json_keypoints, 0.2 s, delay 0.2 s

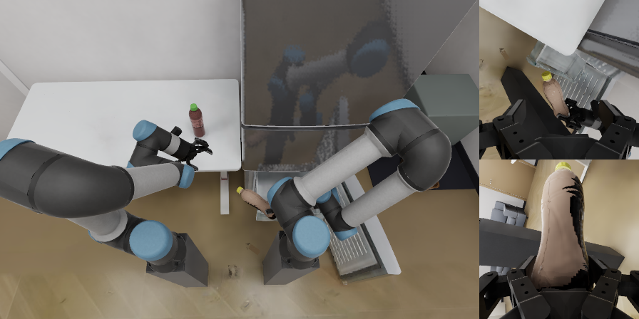R 190 -168 386, -7 90 -43, 37 -38 -85, 60. L 339 115 602, 1 -62 -79, 49 -68 54, 85. Camera -191 -20 1560, 49 -1 -87, -2 -100 0
{"right": {"points": [198.5, -276.6, 437.0, 175.3, -153.4, 419.8, 204.6, -183.6, 351.4]}, "left": {"points": [337.6, 189.0, 696.3, 365.2, 79.3, 630.4, 313.4, 150.3, 573.6]}}

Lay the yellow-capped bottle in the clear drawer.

{"right": {"points": [233.2, -327.4, 374.0, 229.4, -217.7, 321.2, 247.9, -239.3, 291.2]}, "left": {"points": [337.6, 189.1, 696.1, 365.1, 79.2, 630.3, 313.3, 150.5, 573.3]}}
